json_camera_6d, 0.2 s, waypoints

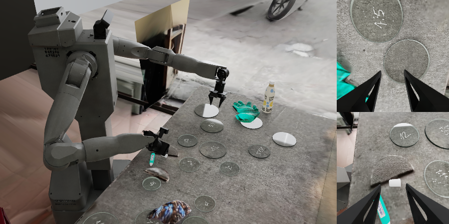R -33 206 1918, 31 35 88, 85 31 -42, 57. L 299 -47 2269, -18 91 37, -89 -31 34, 54. Base. Camera 1304, 0 -83 -56
{"right": {"position": [-0.033, 0.206, 1.918], "rotation": [0.420, -0.883, 0.207, 0.853, 0.307, -0.422], "gripper": 0.057}, "left": {"position": [0.299, -0.047, 2.269], "rotation": [-0.424, 0.274, -0.863, -0.889, -0.310, 0.338], "gripper": 0.054}, "base": [0.000, 0.000, 0.000]}

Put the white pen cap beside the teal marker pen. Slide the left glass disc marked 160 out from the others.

{"right": {"position": [-0.028, 0.216, 1.930], "rotation": [0.427, -0.884, 0.189, 0.837, 0.308, -0.452], "gripper": 0.057}, "left": {"position": [0.299, -0.019, 2.282], "rotation": [-0.428, 0.276, -0.860, -0.885, -0.320, 0.338], "gripper": 0.055}, "base": [0.000, 0.000, 0.000]}
